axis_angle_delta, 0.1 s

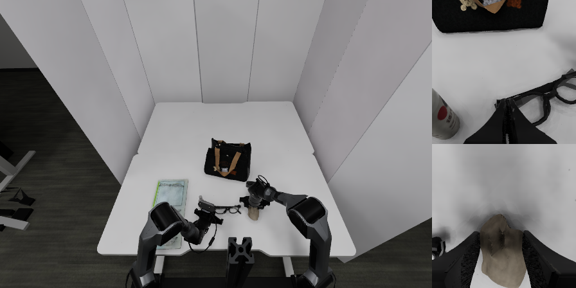R 332 -139 28, 13 -4 -99, -16 -99 2, 46. L 314 61 36, 78 -35 -52, -40 -92 2, 0. Camera -126 27 973, 69 2 -72, 1 -100 -2

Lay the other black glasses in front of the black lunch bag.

right position: 0.6 -0.3 -0.7; rotation: 0.51 -0.85 0.15 0.7; gripper: 4.2
left position: 0.7 -0.3 0.0; rotation: -0.36 -0.79 -0.50 1.1
